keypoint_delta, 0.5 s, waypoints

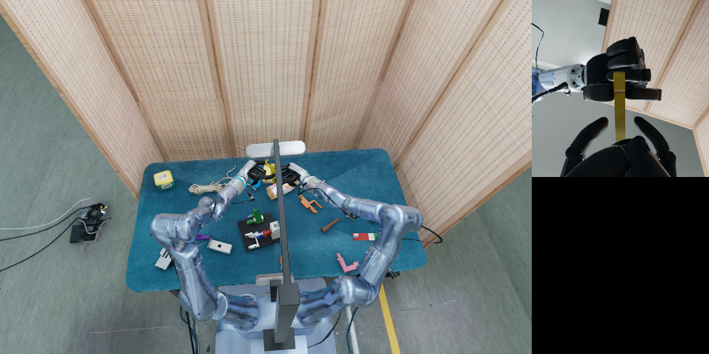R 22 993 630, -100 -8 -2, -4 30 95, 9, tips -27 101 104, -49 109 129, -52 87 95, -55 85 65, -70 83 53. L 17 960 639, 99 -14 9, -5 28 96, 29, tips 21 100 116, 44 119 138, 38 76 82, 48 74 63, 62 70 51. Camera 1406, -1 84 54, 100 1 0

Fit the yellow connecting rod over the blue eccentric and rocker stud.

R500500500500503508500498492t500500500i500500500 L502500501501498496500501504t500500499i500500500l500500500
